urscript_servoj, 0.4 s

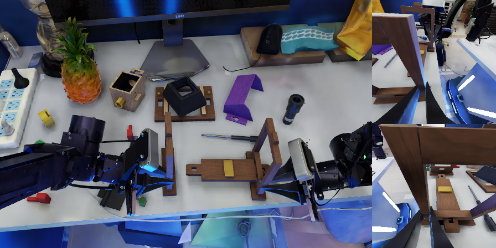R joints -21 111 48 -44 -71 -111, 285 -239 52, 24 91 -33, 97 -25 0, 12. L joints -29 124 79 -13 59 56, 344 -44 66, -17 -89 -42, -98 18 2, 12. Camera 71 -12 607, 59 -15 -80, -25 -97 0
servoj([-0.3728, 1.9409, 0.8442, -0.7763, -1.2316, -1.9353]) # right
rq_move(220) # right
servoj([-0.5040, 2.1614, 1.3716, -0.2259, 1.0220, 0.9707]) # left
rq_move(220) # left

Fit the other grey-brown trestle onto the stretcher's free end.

rq_move(255) # right
servoj([-0.5199, 2.1903, 1.3944, -0.2219, 1.0792, 1.0141]) # left
rq_move(255) # left
